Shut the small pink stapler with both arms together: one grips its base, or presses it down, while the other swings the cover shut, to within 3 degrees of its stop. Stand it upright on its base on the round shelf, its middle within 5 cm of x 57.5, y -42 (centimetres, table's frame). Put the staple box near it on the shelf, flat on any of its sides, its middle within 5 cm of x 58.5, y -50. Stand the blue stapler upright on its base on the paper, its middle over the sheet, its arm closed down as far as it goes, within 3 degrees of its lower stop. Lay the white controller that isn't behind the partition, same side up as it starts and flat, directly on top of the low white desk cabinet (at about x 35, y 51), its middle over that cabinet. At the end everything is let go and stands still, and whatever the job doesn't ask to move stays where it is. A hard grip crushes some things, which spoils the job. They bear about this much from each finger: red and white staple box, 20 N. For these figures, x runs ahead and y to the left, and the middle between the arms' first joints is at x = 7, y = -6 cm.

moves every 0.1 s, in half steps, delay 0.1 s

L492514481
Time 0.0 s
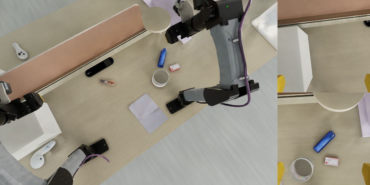C575 R544626354477588542587499549093 L387627273478588542589501546093

L486528461502498501500
L478540443503496502500
L478532436510498506500
L478524440515502509500
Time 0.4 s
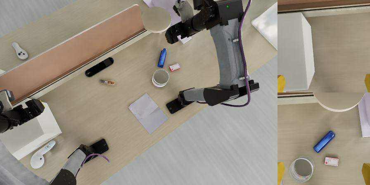C575 R544626354477588542587499549093 L385635265478590537587501550093

L477526444515506509500
L476530451515508509500
L476532451515510509500
L484516472513512510500
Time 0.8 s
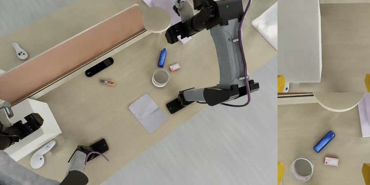C575 R544626354477588542587499549093 L381643252476589538584499555093

L484514472513512510500
L482518468513510513500
L479532450513506510500
L486520466511508509500
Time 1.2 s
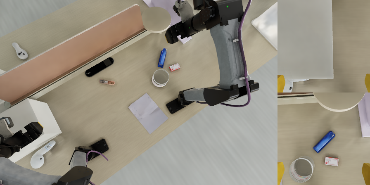C575 R544626354477588542587499549093 L377650242475588539582498557093

L485518470512512512495
L481522465512512512495
L477534449513506510500
L482522468510508511500
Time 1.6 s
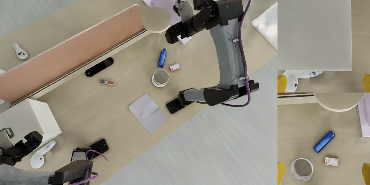C575 R544626354477588542587499549093 L374655235473587541582499558089

L480524472511510509500
L478530466511510509500
L474542450512506507500
L481530465510508506500
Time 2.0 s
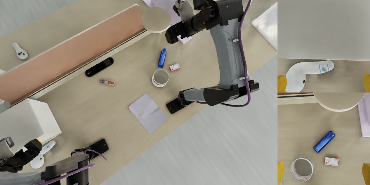C575 R544626354477588542587499549093 L371660226471586542581499559089

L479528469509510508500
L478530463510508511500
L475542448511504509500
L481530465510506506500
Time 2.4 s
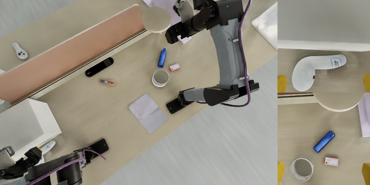C575 R544626354477588542587499549093 L368667217469585543580499560089

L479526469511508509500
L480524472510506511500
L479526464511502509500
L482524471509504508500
